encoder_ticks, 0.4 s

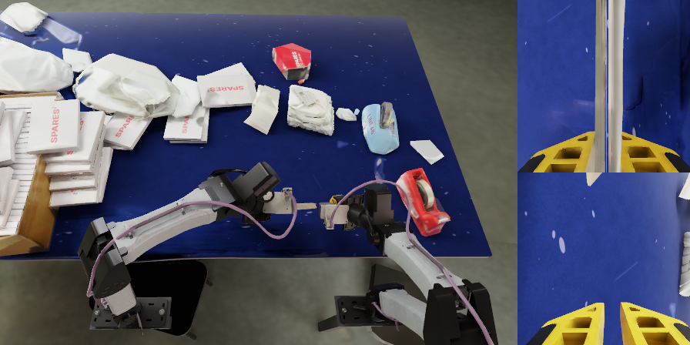R joints 7 67 26 -5 -21 -83, 292 -246 97, 61 43 -67, 75 -2 67, 11. L joints -57 103 91 -48 -1 36, 249 -36 189, 29 -41 -87, -95 -2 -32, 11. Camera -93 4 977, 49 -2 -87, -1 -100 2
2126,2805,2346,1990,1809,1101,11,1397,3223,3086,1501,2031,2460,11

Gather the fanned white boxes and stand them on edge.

2101,2803,2253,2186,1834,1062,0,1449,3313,3182,1383,2171,2471,0
